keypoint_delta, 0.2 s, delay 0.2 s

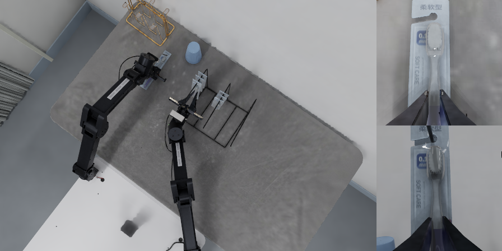R 22 1033 238, 50 -38 78, 84 1 -54, 10. L -164 1199 401, 29 85 44, 83 0 -56, 9. Camera 1214, -1 100 10, 100 1 0

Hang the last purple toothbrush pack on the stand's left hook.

R503499504507501495491501506 L500500500492500505508500495
